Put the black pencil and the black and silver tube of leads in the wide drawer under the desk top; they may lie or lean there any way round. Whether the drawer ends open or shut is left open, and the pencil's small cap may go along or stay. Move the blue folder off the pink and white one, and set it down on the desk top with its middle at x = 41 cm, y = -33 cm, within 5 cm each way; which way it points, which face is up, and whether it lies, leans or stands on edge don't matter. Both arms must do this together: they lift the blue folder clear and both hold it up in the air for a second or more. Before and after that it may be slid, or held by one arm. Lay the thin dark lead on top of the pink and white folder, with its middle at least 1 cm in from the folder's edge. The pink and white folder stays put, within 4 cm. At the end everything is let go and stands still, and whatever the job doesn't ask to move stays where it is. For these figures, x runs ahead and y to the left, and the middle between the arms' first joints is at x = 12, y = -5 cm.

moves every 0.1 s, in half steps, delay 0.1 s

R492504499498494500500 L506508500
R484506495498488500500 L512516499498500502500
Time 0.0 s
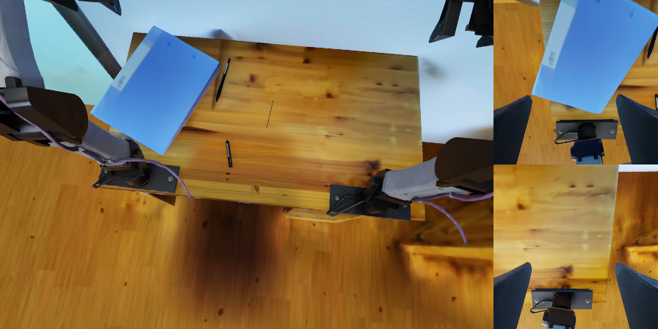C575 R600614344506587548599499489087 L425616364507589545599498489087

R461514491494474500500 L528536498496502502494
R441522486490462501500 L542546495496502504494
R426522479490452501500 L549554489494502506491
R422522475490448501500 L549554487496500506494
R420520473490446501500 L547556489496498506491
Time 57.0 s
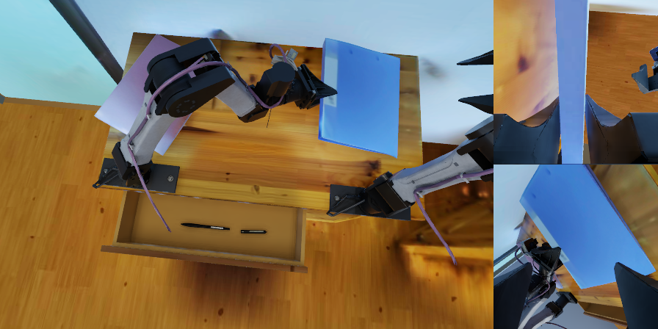C575 R624644339469578555538563432085 L560677350589524539523403508022

L488588477485502523490
L488582477485502523514
L488574477487502523500
L491564479489502521524
L499528482497504510513
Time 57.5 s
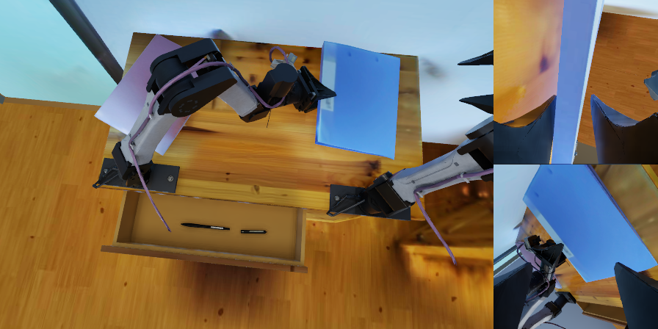C575 R624644339469578555538563432085 L559682350587532538529405513037

L501518484499504508509
L503514484499504508500
L503512484498504506500
L505508486
L505506486
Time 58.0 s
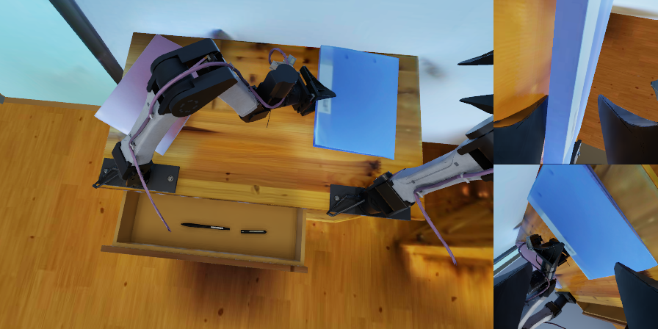C575 R624644339469578555538563432085 L559684350586535537531406515049

L505506486
L505506486
L505506486
L503506488
L501504490
L500504494
L500504496
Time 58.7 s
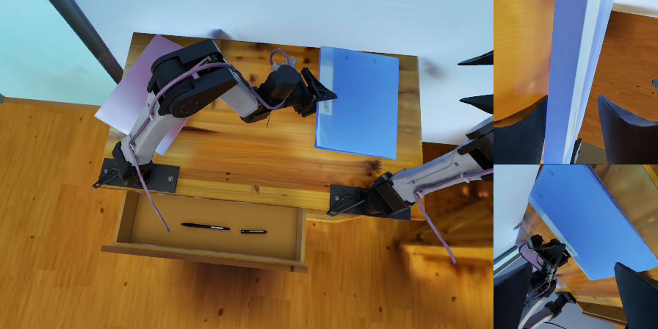C575 R624644339469578555538563432085 L560684348586535536532406515049

L498504496
L498504498
L498504498
L498504498
L498504498
L498504498
L498504498
L498504498
L498504498
L492504497498500504500
L486502493498500506500
L471502486497500510500
L455502481495500512500
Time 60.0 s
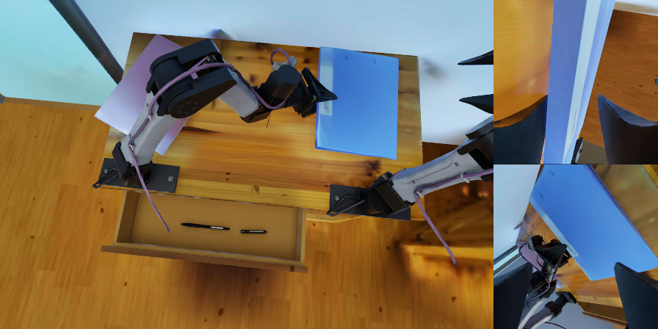C575 R624644339469577555538563433085 L559684347586537535534407515049

L447496479491498519500
L445488482491498521500
L451468485490498525500
L459450491488498527500
L466438498490504527500
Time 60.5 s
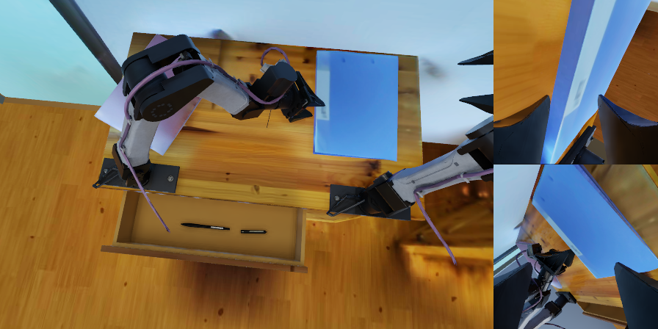C575 R624644339469577555538563433085 L550685342578554531550416521049

L481424511493510522500
L483426517495518518500
L477436522495522518500
L470452524495526520494
L469458522497528520494
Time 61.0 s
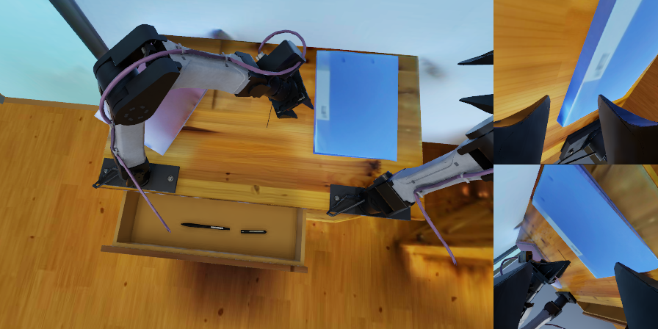C575 R624644339469577555538563433085 L538680338557581515577441524048

L471462522499530520494
L469472522500532524500
L466488524500532526500
L464506524500530530500
L462518525502530532494
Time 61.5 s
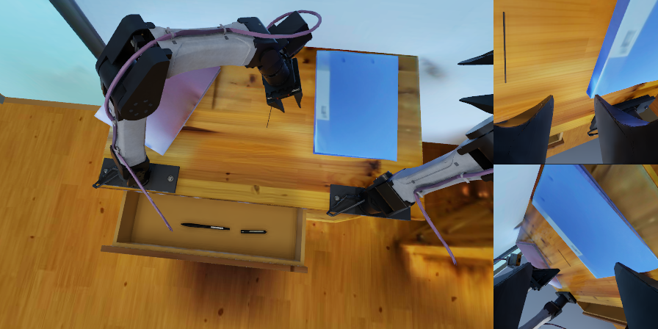C575 R624644339469577555538563433085 L529673337538592500592462508041

L462520527504530534494
L464528530508530534494
L464536532512528535500
L468544530512526533500
L470548530514524533500
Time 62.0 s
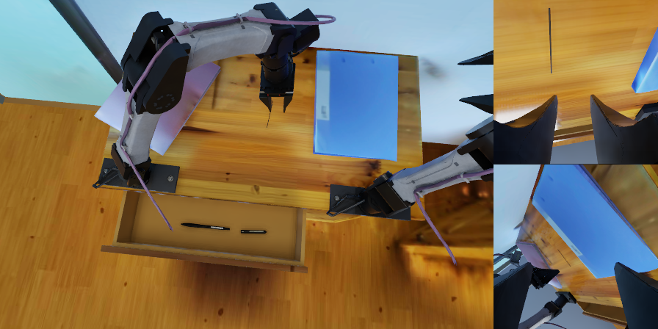C575 R624644339469577555538563433085 L520675337513599493598486488033

L482544525512518523500
L489540521511512517500
L495530520509504509500
L499524520506500506500
L501532518504498504500
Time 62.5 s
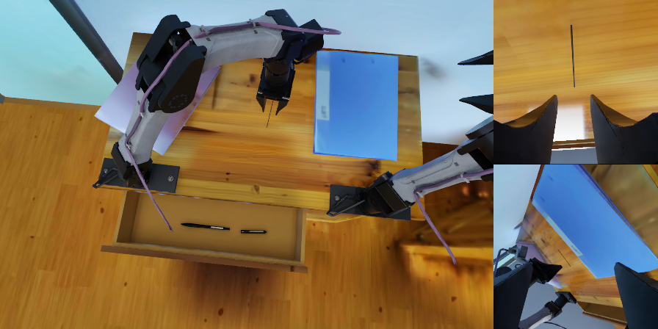C575 R624644339469577555538563433085 L516681339501600497597499476033

L501542514
L501540514
L495544510502496504500
L492548507500496506500
L488548505501496508500
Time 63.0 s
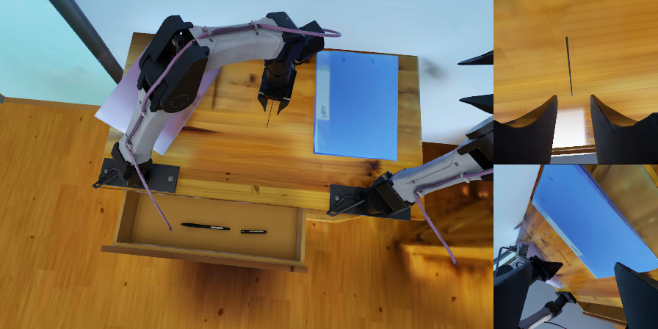C575 R624644339469577555538563433085 L517683340502600498597497475033

L488542507501496508500
L488542505500494506500
L490546507500496506500
L488544505499496508500
L490542505498494506500
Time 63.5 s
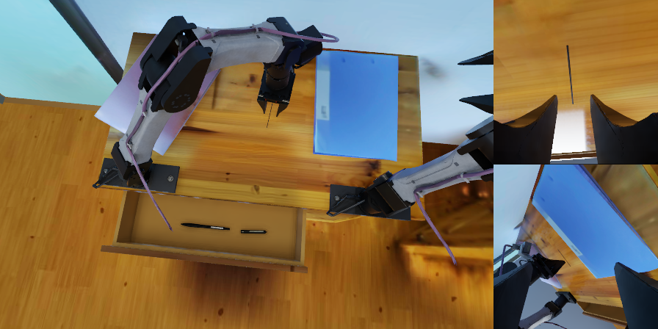C575 R624644339469577555538563433085 L517686340502600498597498475033

L490540505500494506500
L490536505500494506500
L490532505500494506500
L490530505500494506500
L490530505500494506500
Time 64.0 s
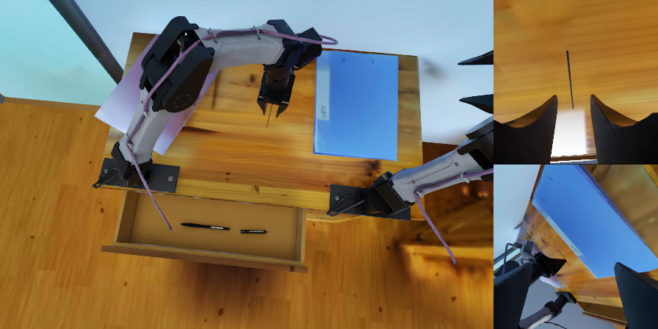C575 R624644339469577555538563433085 L517688340502600498597498475033

L490530505500494506500
L490526505498496506500
L492516505500496504500
L496510504
L496508504
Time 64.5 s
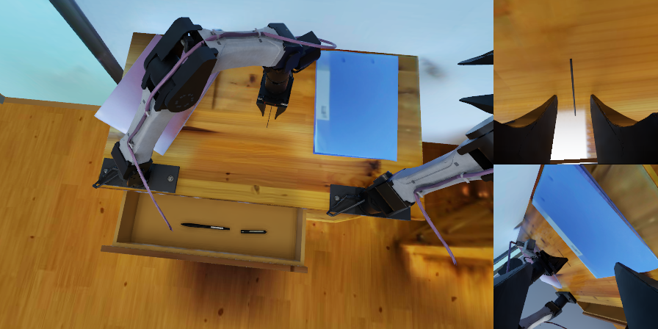C575 R624644339469577555538563433085 L516690340500600498597500475033

L496508504
L496508504
L496510504
L496510504
L496510504
L496510504
L496508504
L496510504
L496508504500496502467
L496508504500496502467
L494510504500496502487
L492510505
L492508503
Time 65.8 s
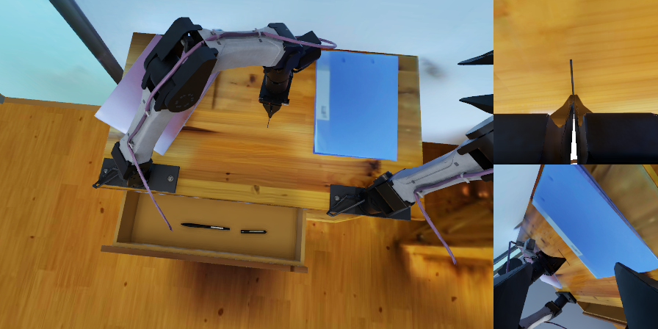C575 R624644339469577555538563433085 L517690340501600498597499476000

L494510500
L494508500
L494510500
L494506500
L494502500
L494490500
L494476502
L496456502
L504434506
L519426513503500492500
L525424516505500488500
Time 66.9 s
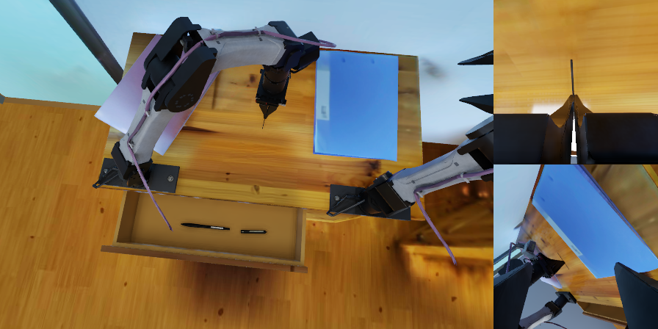C575 R624644339469577555538563433085 L513688339494600496597505477000

L523440513505500488500
L521452511505500488500
L519458511505500488500
L519458511505500488500
L519458511505500488500
L519458511505500488500
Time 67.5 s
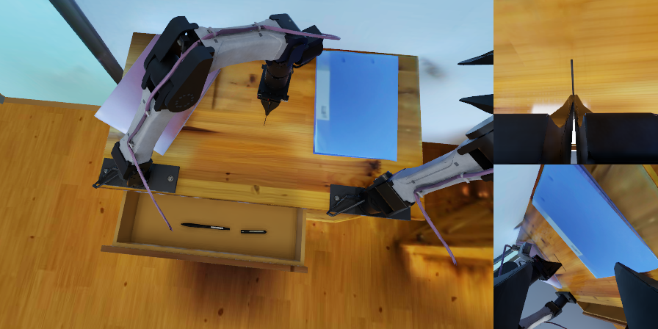C575 R624644339469577555538563433085 L514684339495600496597504477000

L515464509505500490500
L510470505503500492500
L506476504502500494500
L504484502
L500494500
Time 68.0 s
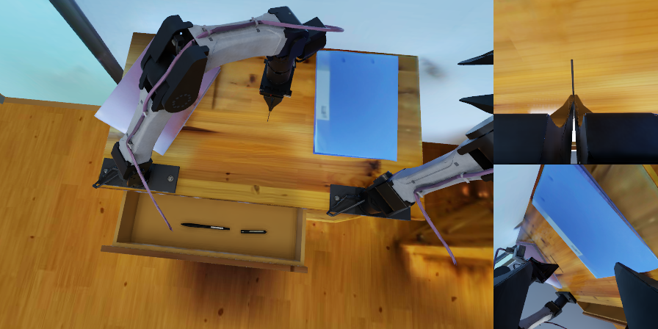C575 R624644339469577555538563433085 L517680340499600499597501477000

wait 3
L490500501
L480498503500502500500
L454494505500504500500
L428496505498508502500
L416498508498510504500
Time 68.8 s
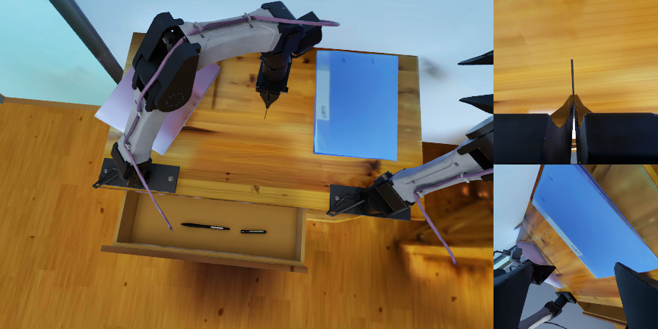C575 R624644339469577555538563433085 L513677341500600499597500477000

L410502508498512504500
L410508506498514504500
L408510506498514504500
L408512506498516504500
L406514506498516504500
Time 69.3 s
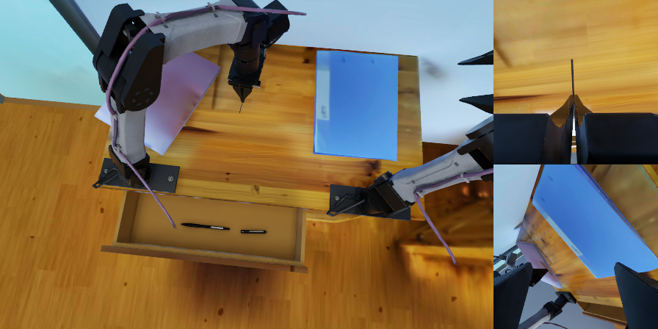C575 R624644339469577555538563433085 L496675344500600500597500474000

L406514504496516502500
L406516504496516504500
L408516504496516504500
L410518504496518504500
L408518504496518504500
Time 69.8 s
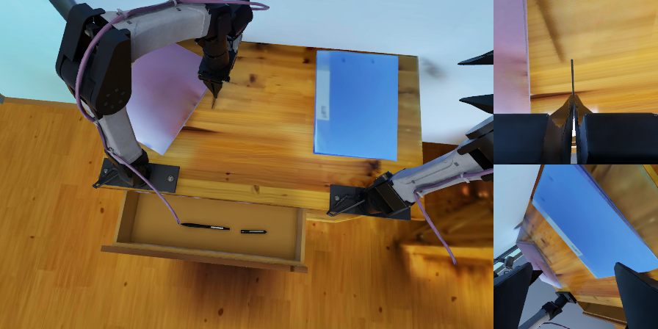C575 R624644339469577555538563433085 L477674347500600500596500470000

L408518504498518502500
L408516502498518502500
L410516502496518504500
L410518502496520504500
L410520502494520504500
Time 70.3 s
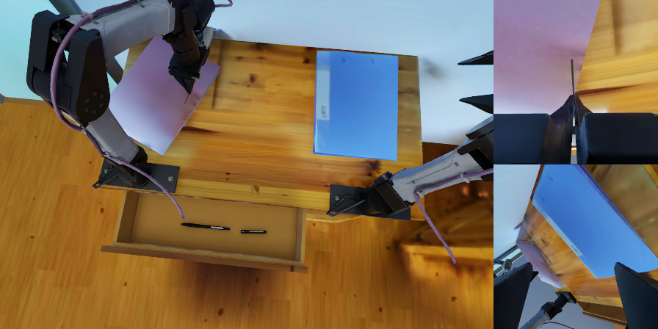C575 R624644339469577555538563433085 L461674350501600501594500467000

L408518500494520502500
L410518502496520502500
L412520500496520502500
L414520500494520502500
L414522500494520502500
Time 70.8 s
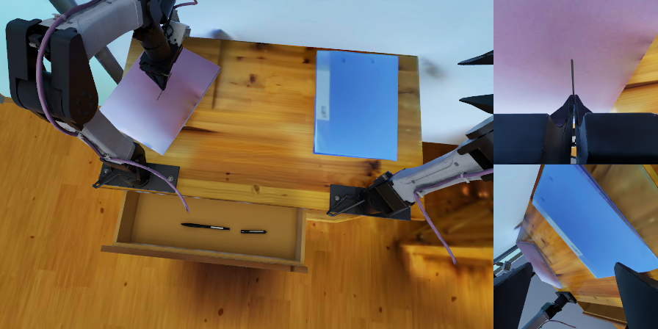C575 R624644339469577555538563433085 L441674353500600501592500462000

L414524500494520502500
L414528500494522502500
L416532500494522502500
L420540497492522501500
L426548495490520501500
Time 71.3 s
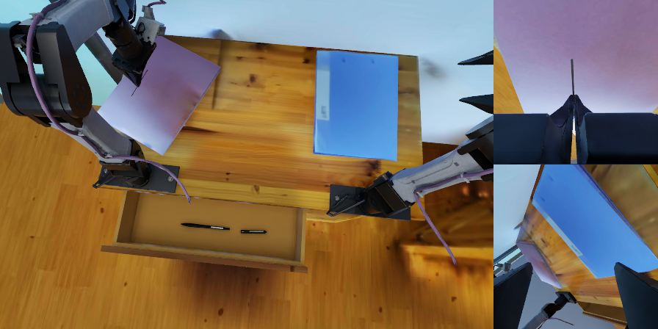C575 R624644339469577555538563433085 L423675357500600503590501457000

L445556490488518501500
L465562484486516501500
L485558481486514499500
L495552478486510499500
L499544478486506499500
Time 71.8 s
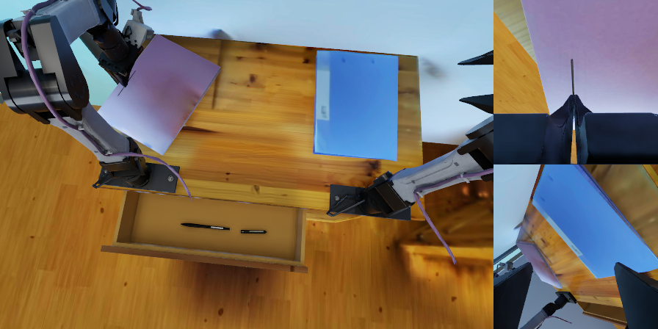C575 R624644339469577555538563433085 L414680358499600504587503451000

L501538478486504499500
L501534480488504499500
L501534480488502499500
L501534480488502499524
L501534480488502499524
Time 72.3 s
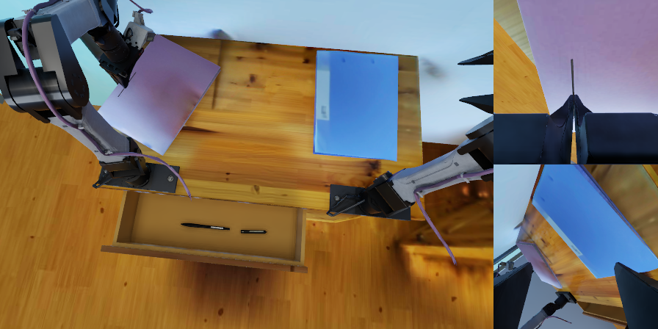C575 R624644339468577555538563433085 L414681358499600504587502450000

L501526482488502499517
L501514490494502500500
L500506496
hold
L500498500
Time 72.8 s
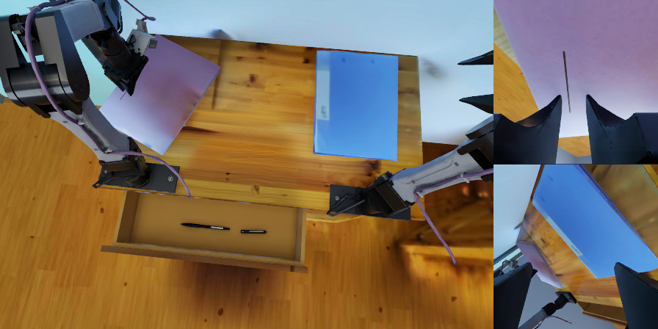C575 R624644339468577555538563433085 L414685356500600499586499449024

L500494498
L500474500
L500454500
L498414506
L498378526512500501500
L496368534518500503500
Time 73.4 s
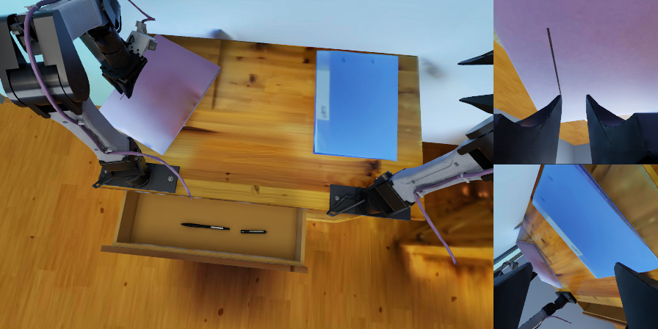C575 R624644339468577555538563433085 L414679352501600491586494450024

L496376534520500503500
L498412524514500503500
L497442518512500501500
L499462514512500501500
L499470512510500501500
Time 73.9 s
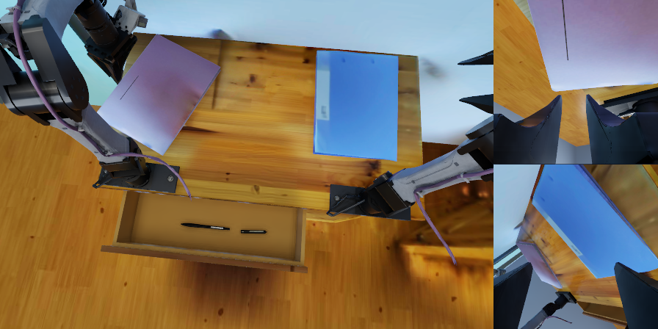C575 R624644339468577555538563433085 L414664355501600494586496449024

L499472512510500501500
L499470512510500501500
L499472512510500501500
L499472512510500501500
L499476510510500501500
L500484506506500502500
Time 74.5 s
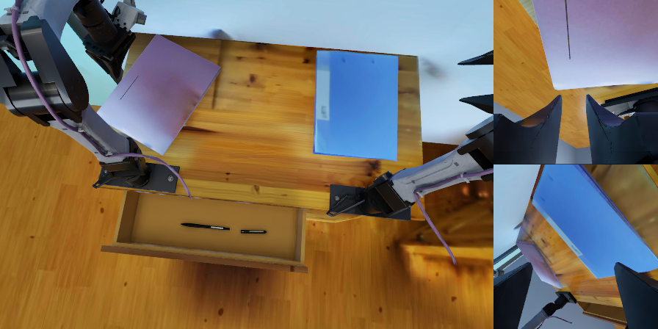C575 R624644339468577555538563433085 L414661356500600497586498449024

L500492502
hold
hold
hold
hold
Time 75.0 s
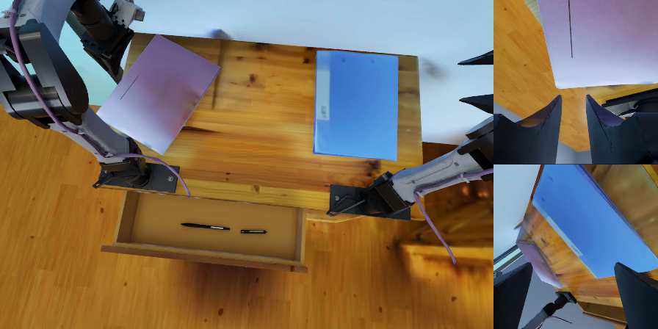C575 R624644339468577555538563433085 L414660356500600499586499449024

hold
hold
hold
hold
hold
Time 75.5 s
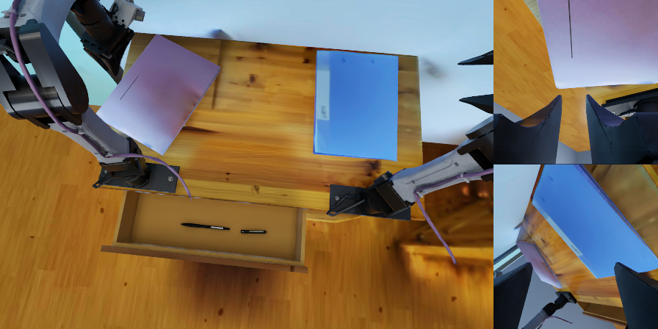C575 R624644339468577555538563433085 L414660356500600499586499449024

hold
hold
hold
hold
hold
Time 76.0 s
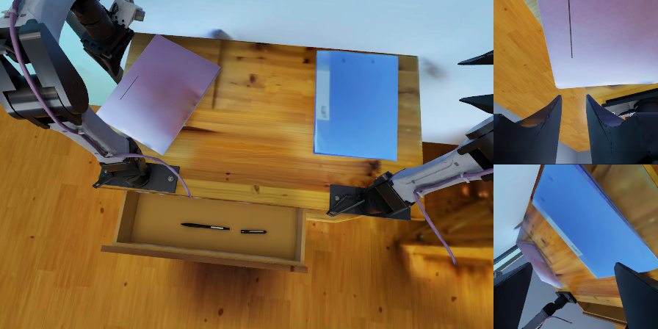C575 R624644339468577555538563433085 L414660356500600499586499449024

done
